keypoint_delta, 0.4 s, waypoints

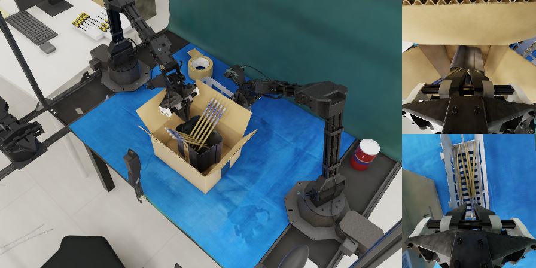R 128 1011 911, -32 90 31, 80 8 59, 14. L -57 931 793, 21 94 -25, 65 5 75, 0. Camera 1074, 0 79 61, 100 0 0

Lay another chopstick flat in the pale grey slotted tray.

R510400508510509483501499505 L501504500496502504496502504
